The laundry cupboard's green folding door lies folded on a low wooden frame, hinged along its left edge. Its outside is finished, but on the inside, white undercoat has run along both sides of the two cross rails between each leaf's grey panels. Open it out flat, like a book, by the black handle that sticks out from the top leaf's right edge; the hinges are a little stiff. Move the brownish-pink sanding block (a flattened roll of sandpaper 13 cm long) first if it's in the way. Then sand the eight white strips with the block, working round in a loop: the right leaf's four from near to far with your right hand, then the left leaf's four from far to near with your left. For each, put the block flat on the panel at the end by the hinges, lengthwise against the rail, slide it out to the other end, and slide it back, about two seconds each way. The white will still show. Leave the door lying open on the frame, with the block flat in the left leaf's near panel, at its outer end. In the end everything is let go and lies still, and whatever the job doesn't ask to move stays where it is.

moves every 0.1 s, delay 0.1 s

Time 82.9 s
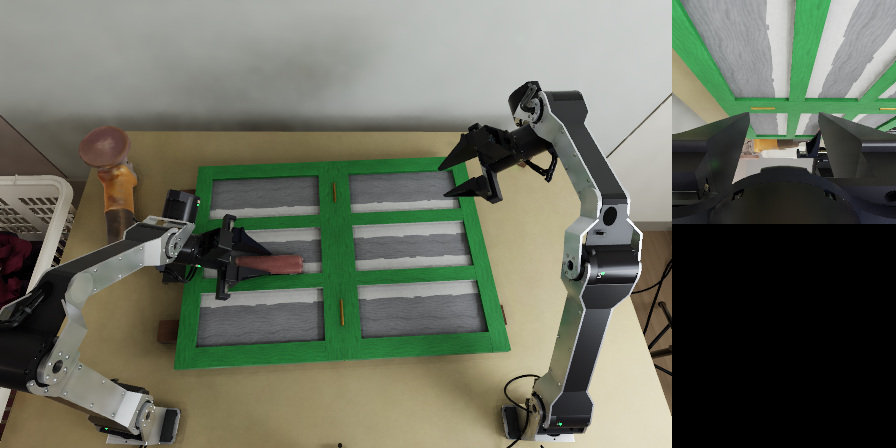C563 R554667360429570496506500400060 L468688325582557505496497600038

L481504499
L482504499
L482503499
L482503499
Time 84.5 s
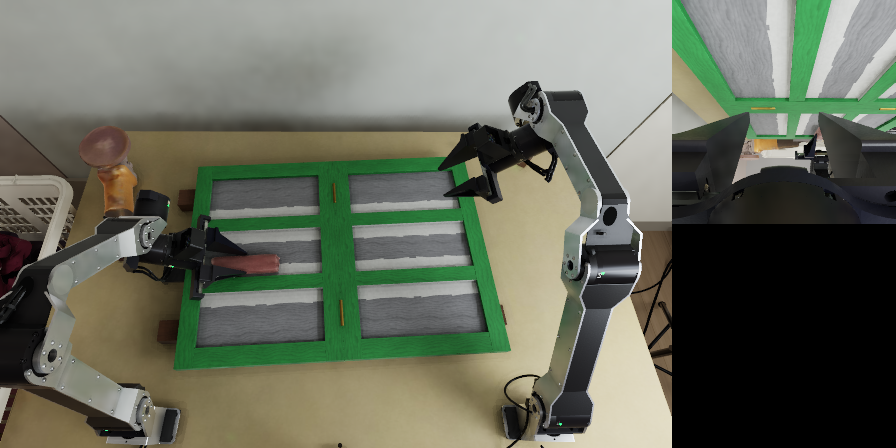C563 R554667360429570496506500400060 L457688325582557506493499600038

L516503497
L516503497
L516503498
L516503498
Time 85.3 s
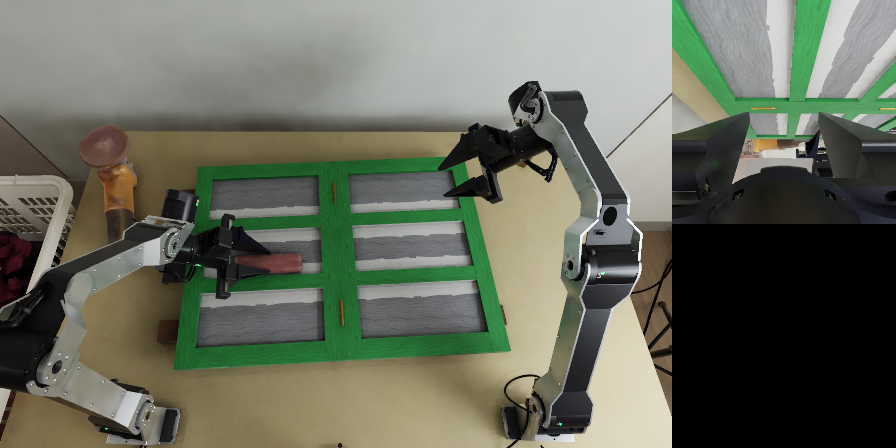C563 R554667360429570496506500400060 L469688325582557506494499600038

L515502499
L515502499
L515502499
L511503499
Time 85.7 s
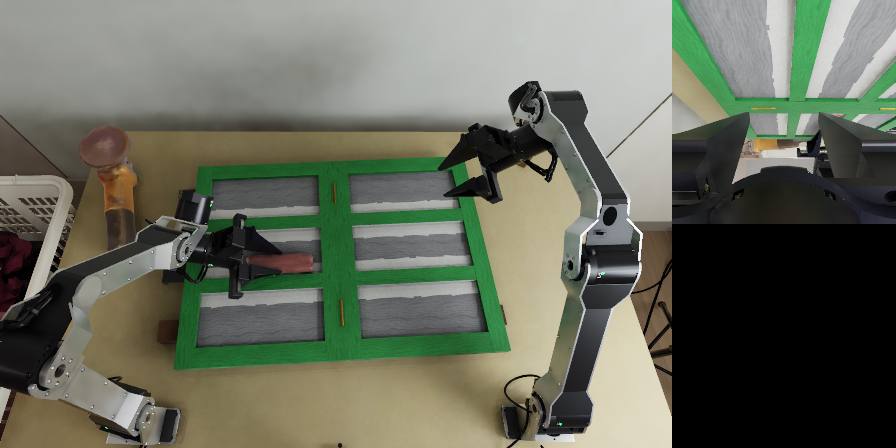C563 R554667360429570496506500400060 L474687325582557506494499600038

L507503499
L503497500
L501491501
L500488501
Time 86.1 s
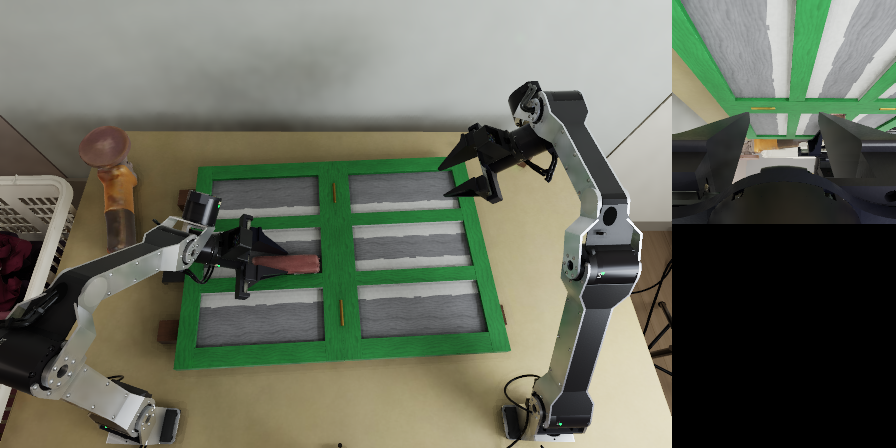C563 R554667360429570496506500400060 L477687325582558505494500600038

L500486502
L500490502
L499495502
hold
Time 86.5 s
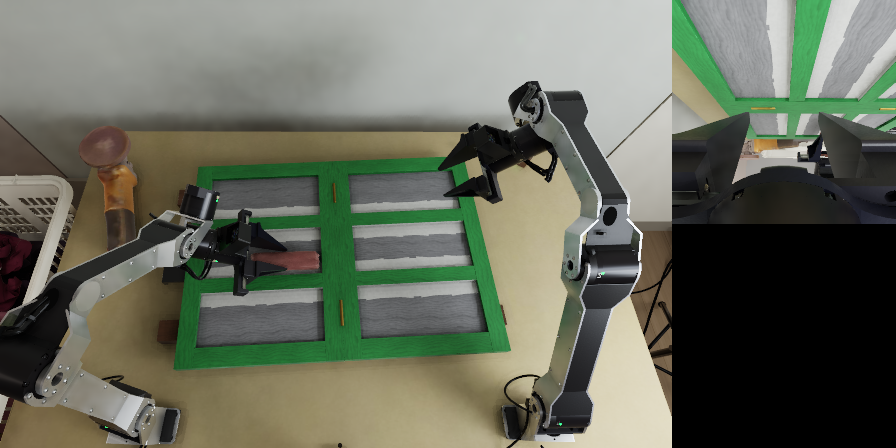C563 R554667360429570496506500400060 L477684325581558505494500600038

hold
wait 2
L500500491
L501500483
L500500467
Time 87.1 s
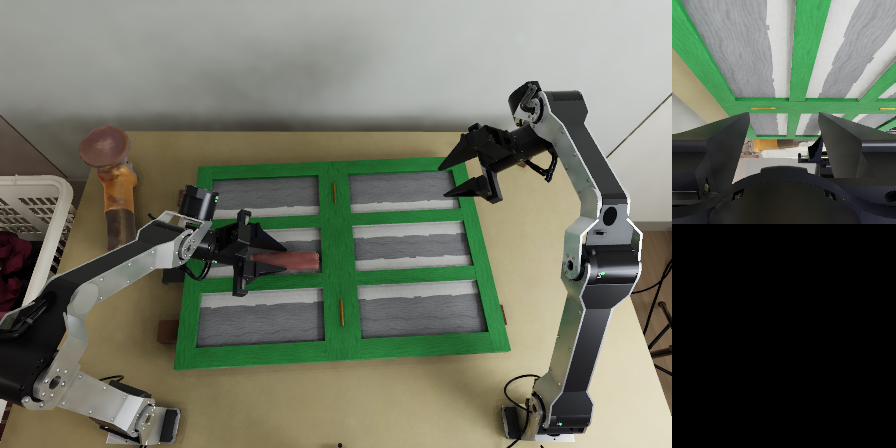C563 R554667360429570496506500400060 L477683324582558505494499600038

L501500455
L502504457
L502508465
L501513481
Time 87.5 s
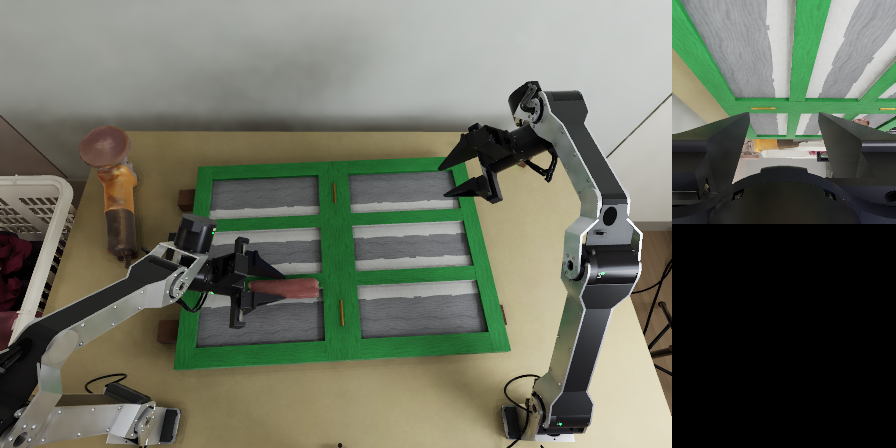C563 R554667360429570496506500400060 L477685309582557505494501600038

L501514493
L501510501
L501507502
L499504501
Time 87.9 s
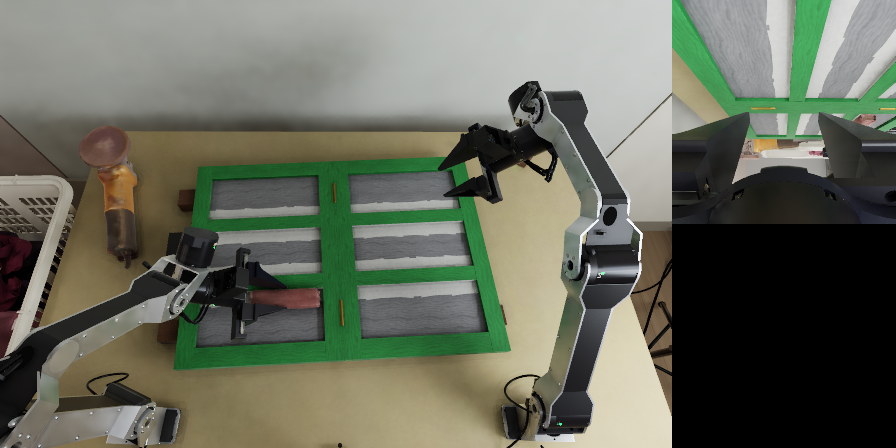C563 R554667360429570496506500400060 L478687307582557505495499600038

L497503500
L492503499
L487504498
L483503499
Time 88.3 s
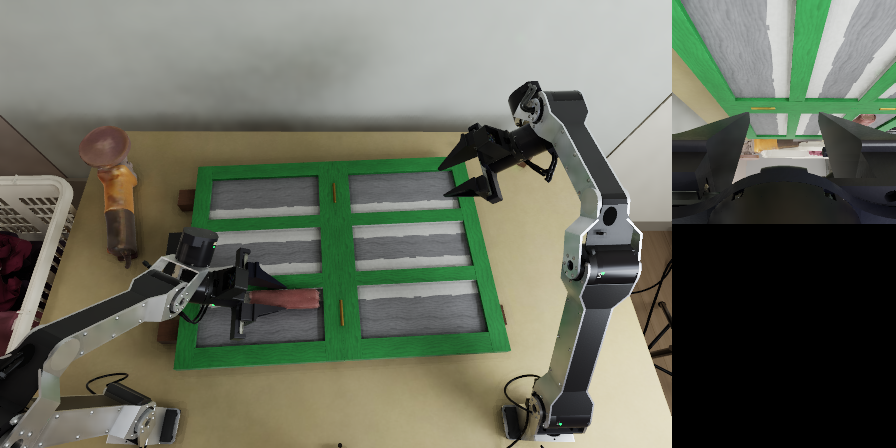C563 R554667360429570496506500400060 L477688307582557504496498600038

L482503499
L482503499
L483504499
L483504499
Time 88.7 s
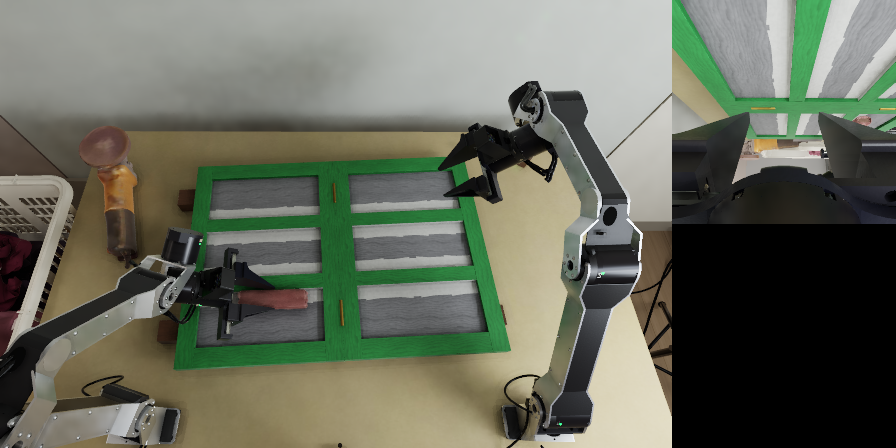C563 R554667360429570496506500400060 L471688307582557504496498600038

L482503499
L482503499
L482503499
L482503499
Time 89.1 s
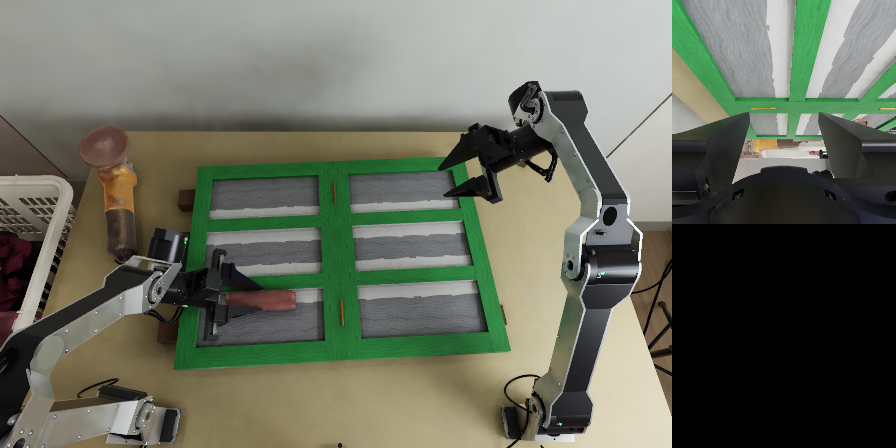C563 R554667360429570496506500400060 L465688306582556504496498600038

L482503500
L483503500
L483503500
L483503500
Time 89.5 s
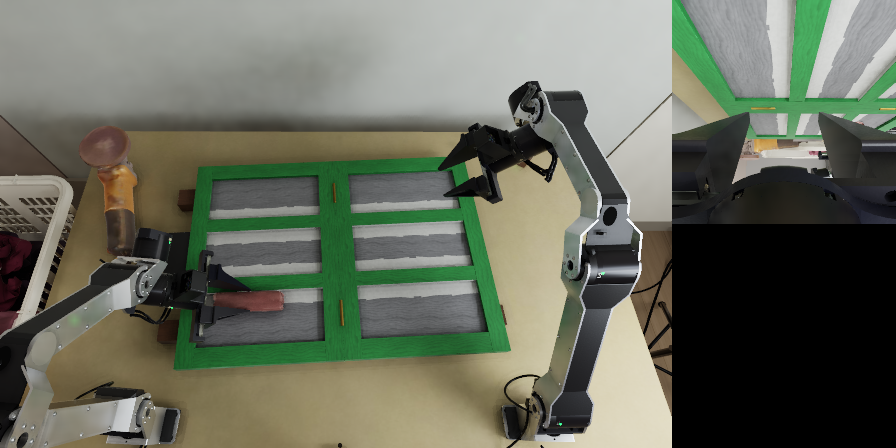C563 R554667360429570496506500400060 L460688306582557505496498600038

L483504500
L487503500
L491504500
L497503500
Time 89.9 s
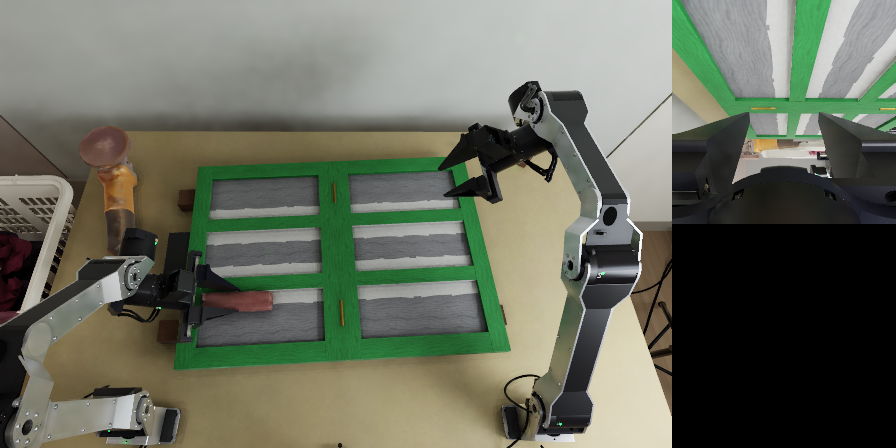C563 R554667360429570496506500400060 L455688305582557505495498600038

L500502500
L506502500
L511502500
L514502499
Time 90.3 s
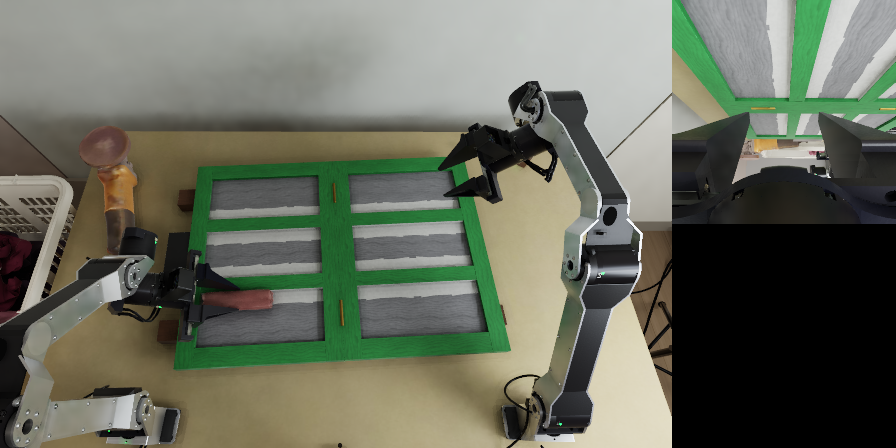C563 R554667360429570496506500400060 L455688306582557505493500600038

L515502500
L516502500
L516502499
L516502499
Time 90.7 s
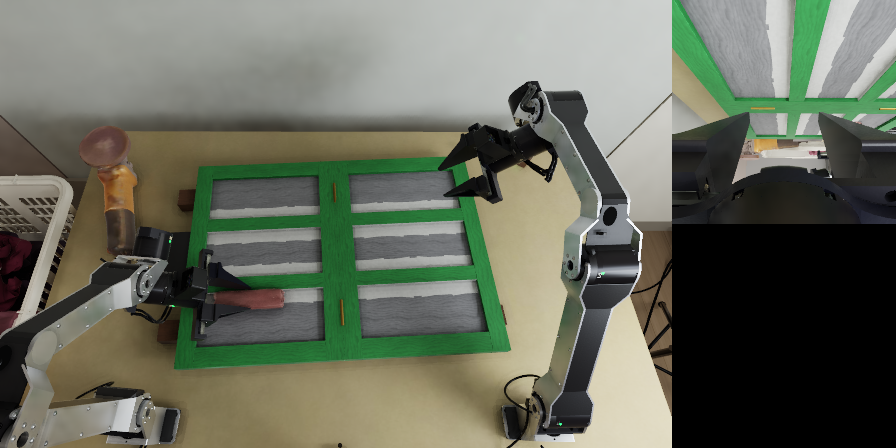C563 R554667360429570496506500400060 L461688307582557505493500600038

L516502499
L516502499
L515502499
L515502499
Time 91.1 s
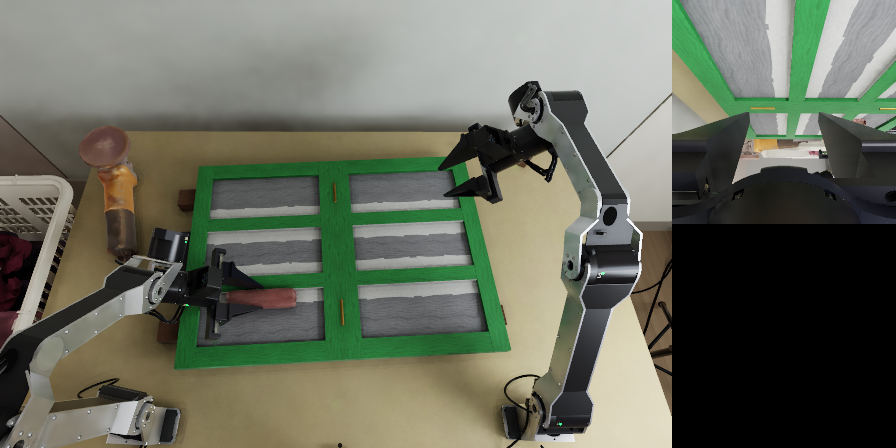C563 R554667360429570496506500400060 L467688307582557506494499600038

L515502498
L516502499
L516503499
L515503499
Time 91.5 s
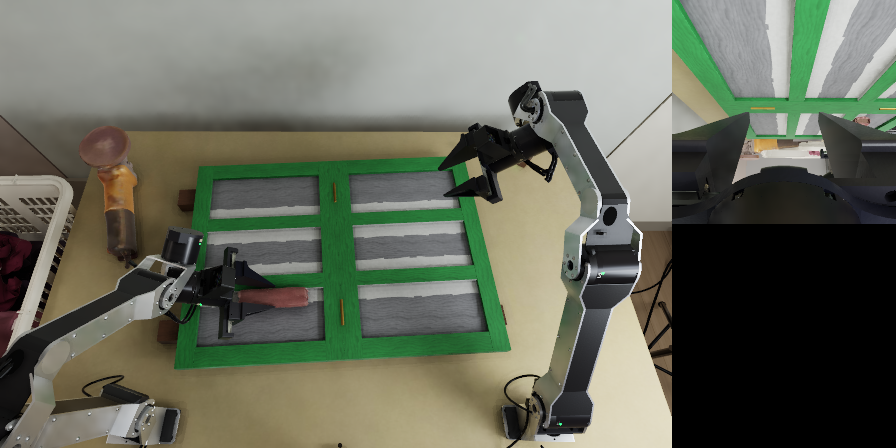C563 R554667360429570496506500400060 L473687307582557506494499600038

L515503498
L511503498
L507503498
L497499498
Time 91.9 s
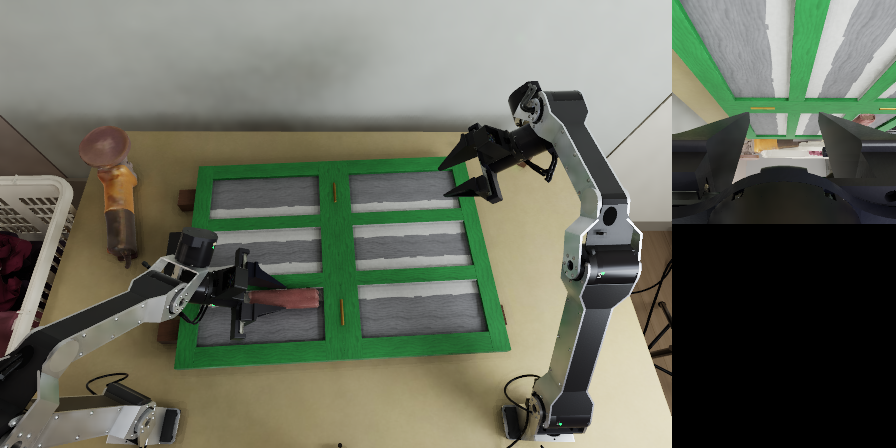C563 R554667360429570496506500400060 L477688307582557505494499600038

L489496497
L472498497
L459498499
L452500500
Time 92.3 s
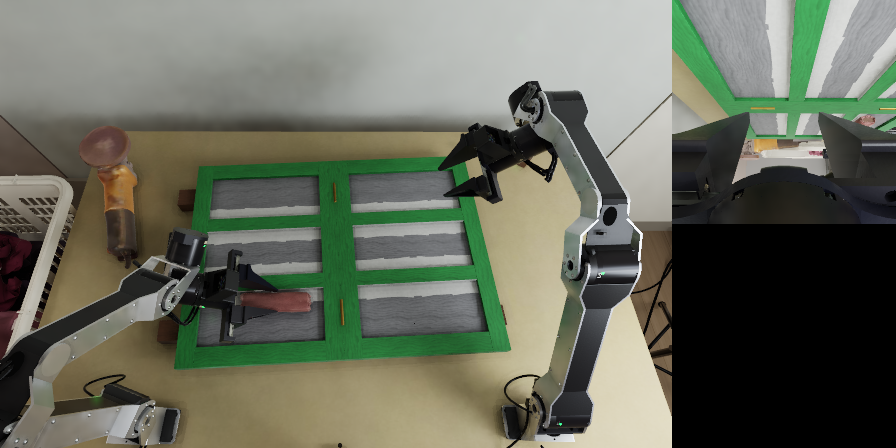C563 R554667360429570496506500400060 L471687305581558503497499600038

L452499500498497499490
L465501502498497499490
L477505504497496500490
L489504502
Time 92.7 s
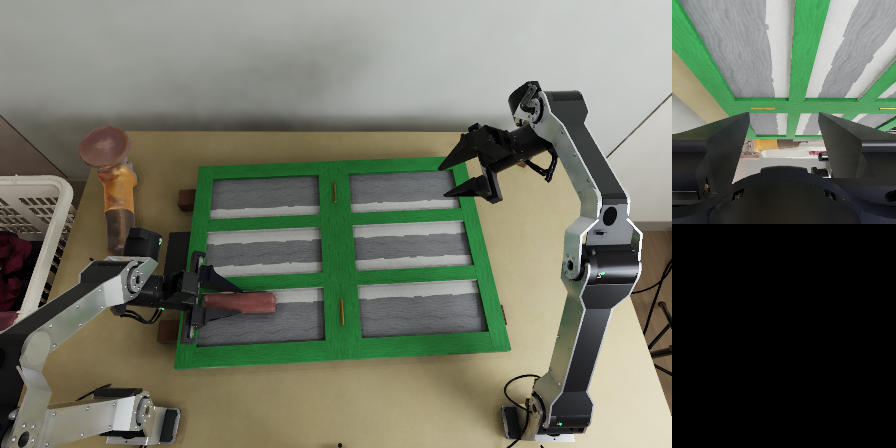C563 R554667360429570496506500400060 L456687305582558504497498600038

L495502500
L498502500
L499502500
L499502500
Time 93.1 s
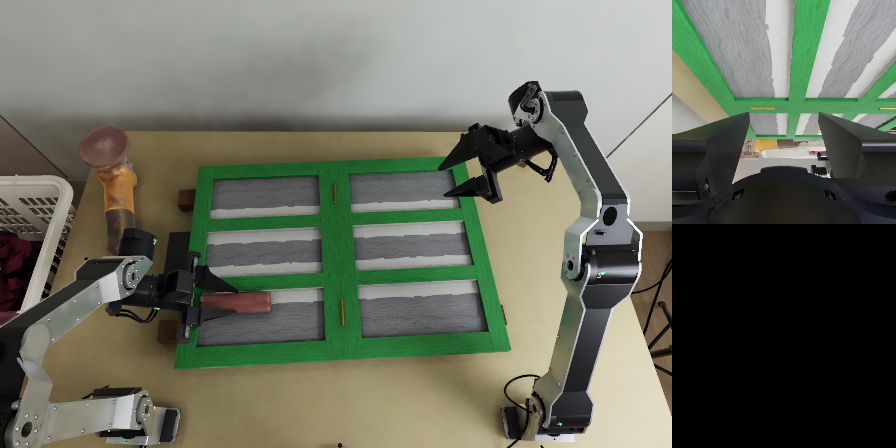C563 R554667360429570496506500400060 L454688305582558504495499600038

L499502500
L499502500
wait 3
L500501500500500500524
L500500500500500500524
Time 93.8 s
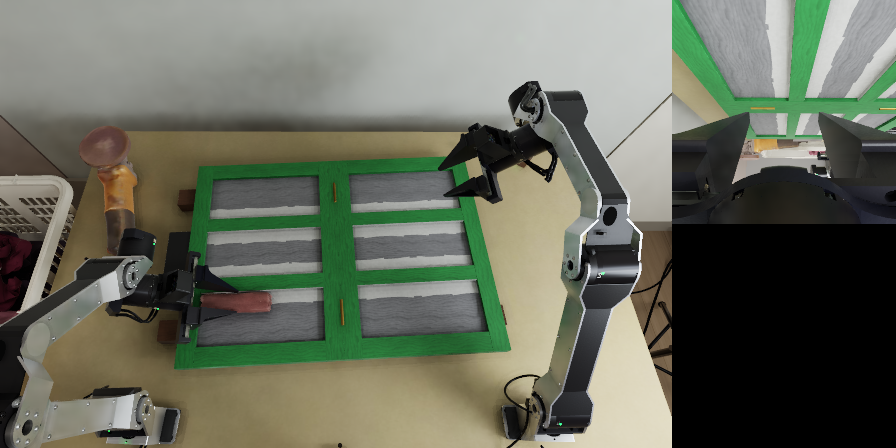C563 R554667360429570496506500400060 L454688305582557504495500600039

L500500500500500500520
hold
hold
hold
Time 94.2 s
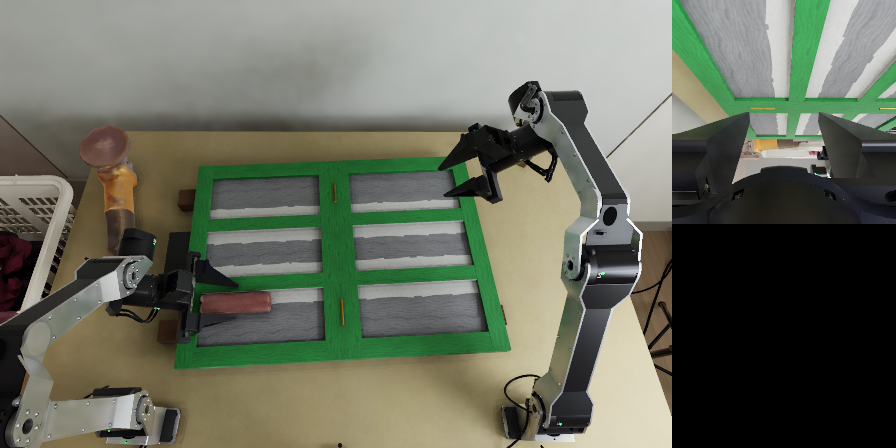C563 R554667360429570496506500400060 L454688305582557504495500600061

hold
L496495499
L493490499
L488478502500500502500
L484467505501500504500
L487460510502499508500
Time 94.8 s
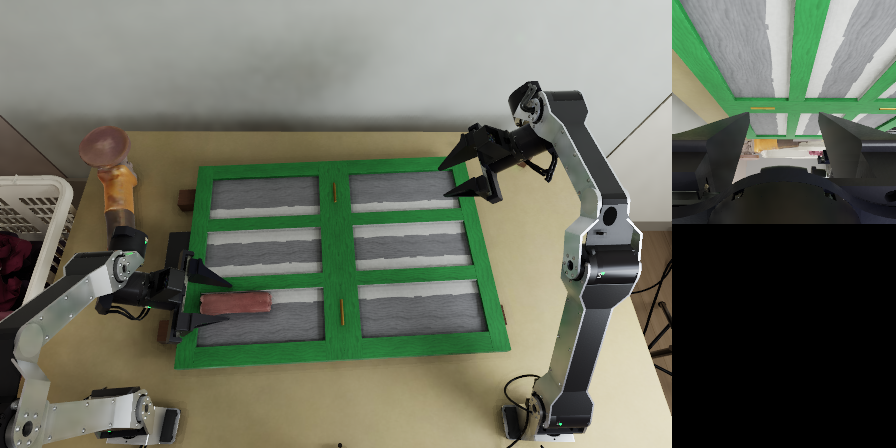C563 R554667360429570496506500400060 L451683304581559502496502600061

L491458513502499512500
L496465511503500510500
L500474508502501507500
L501488503501501504500
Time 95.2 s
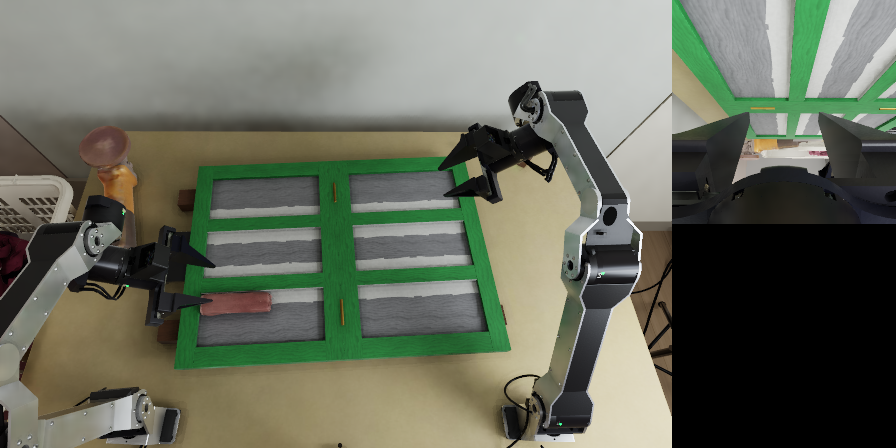C563 R554667360429570496506500400060 L447670308572569505494500600061

L502495500
L502499499
L502500499
hold
hold
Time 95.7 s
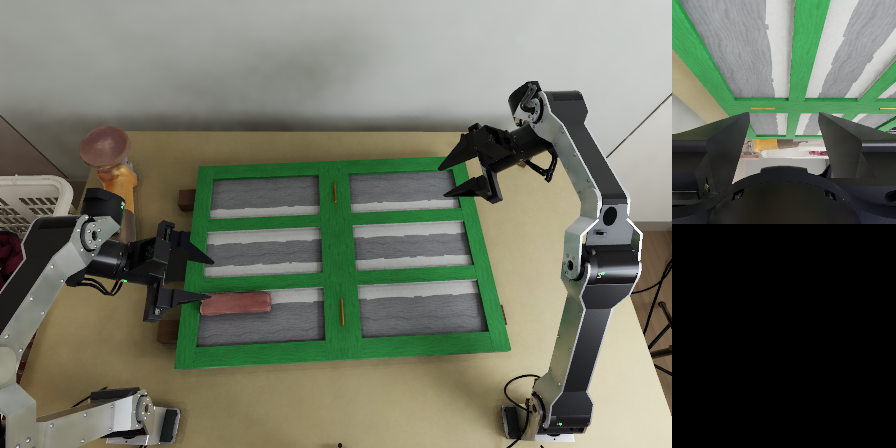C563 R554667360429570496506500400060 L447668309571570505494499600061

hold
hold
hold
hold
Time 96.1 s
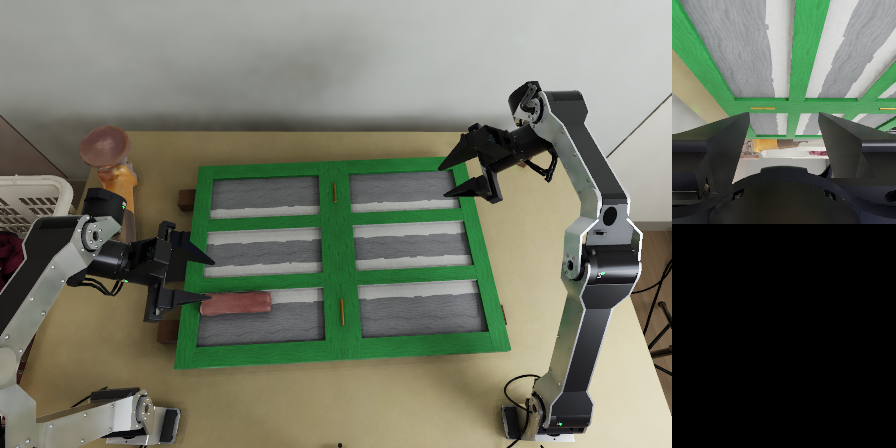C563 R554667360429570496506500400060 L447668309571570504495499600061

hold
hold
hold
hold
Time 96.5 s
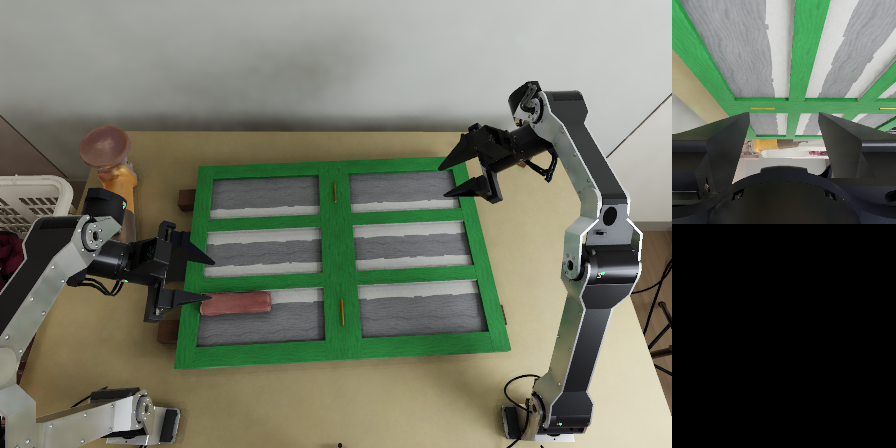C563 R554667360429570496506500400060 L447668309571570504495499600061

hold
hold
hold
hold
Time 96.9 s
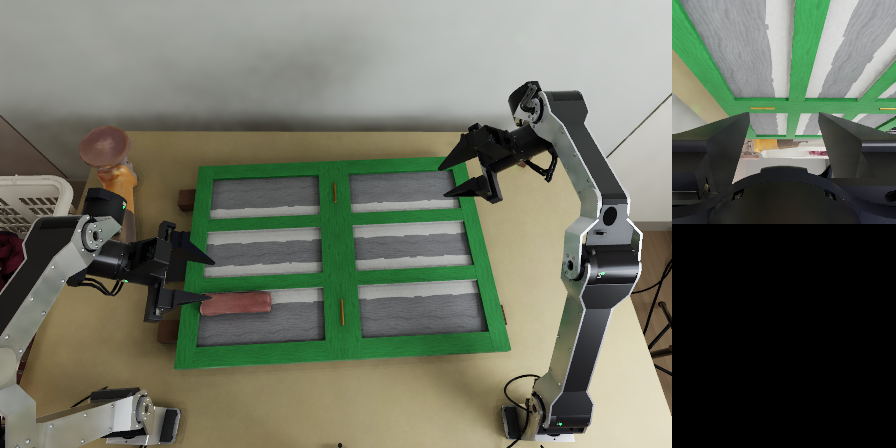C563 R554667360429570496506500400060 L447668309571570504495499600061

hold
hold
hold
hold
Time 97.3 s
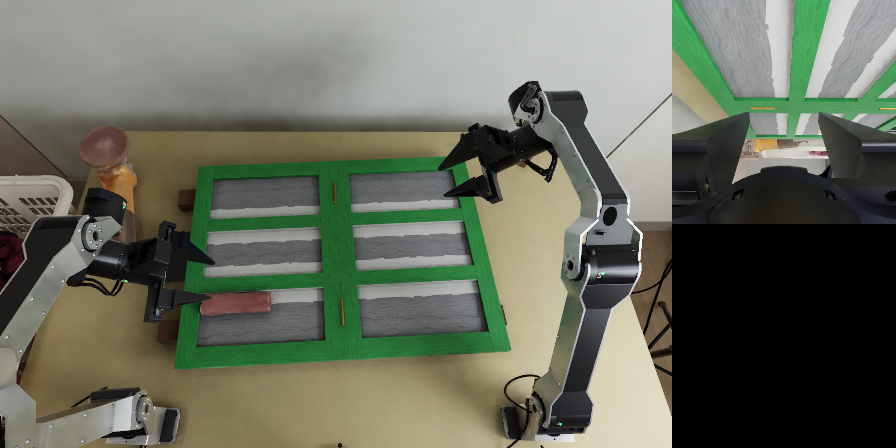C563 R554667360429570496506500400060 L447668309571570504495499600061

done
